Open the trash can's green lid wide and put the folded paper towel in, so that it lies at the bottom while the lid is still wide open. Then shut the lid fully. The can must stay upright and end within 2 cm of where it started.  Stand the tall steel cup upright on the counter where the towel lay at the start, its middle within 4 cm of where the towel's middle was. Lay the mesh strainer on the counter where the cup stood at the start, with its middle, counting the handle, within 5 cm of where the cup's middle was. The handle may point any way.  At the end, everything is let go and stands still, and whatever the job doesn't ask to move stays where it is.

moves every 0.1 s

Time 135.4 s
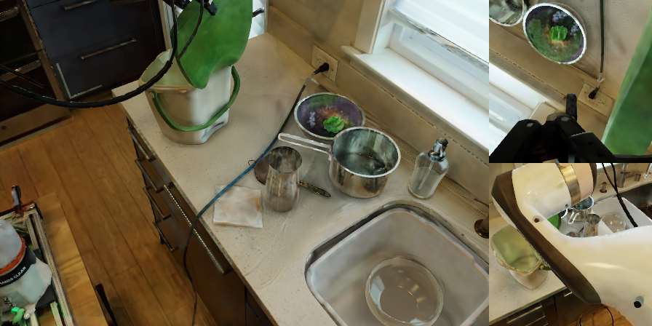C548 R480621471554582518424538554053e348593391

R516507489508495516500
R512508493507495514500
R508508497506495512500
R505507499505494511500
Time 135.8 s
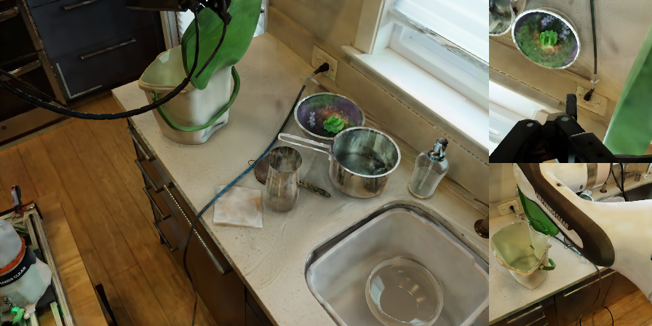C548 R486622466546586524421526556053e354593391

R502506500504494510500
R500506501504494509500
R500505501503495508500
R500505501503495507500
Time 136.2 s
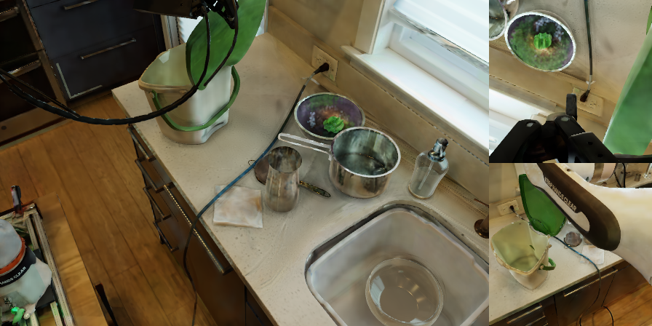C548 R489623464541587527420520557053e358593391

R500505501503495507500
R498505502503495506500
R496505504502495506500
R494504505501494505500
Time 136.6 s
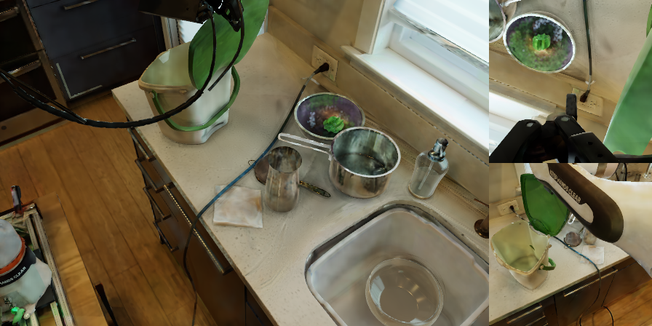C548 R490623463539587529420517557053e359593391

R492503506501494504500
R492503506501494504500
R491504505501495504500
R493503504501496503500
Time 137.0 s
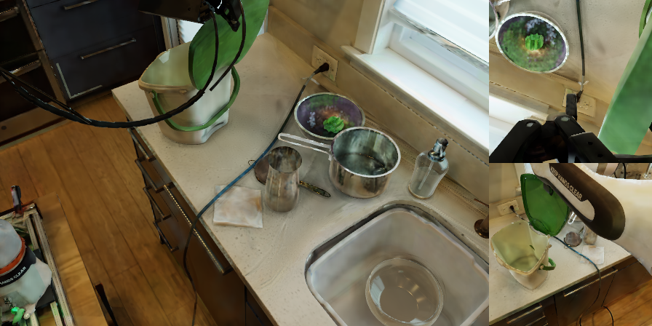C548 R489624464536588530418515555053e360593391

R496502503501497502500
R498501502
hold
hold
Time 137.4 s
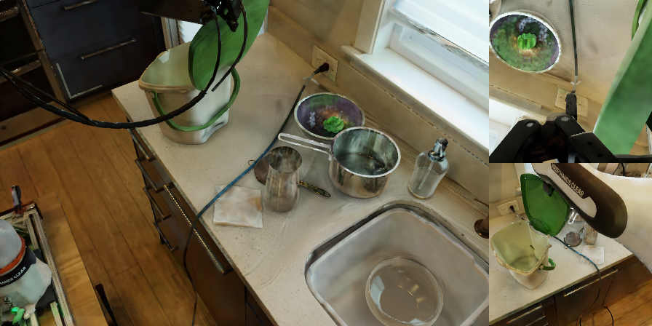C548 R488624465534588532416514553053e360593391

hold
hold
R489496490500501500508
R477493482500501500508
R475492480500501500505
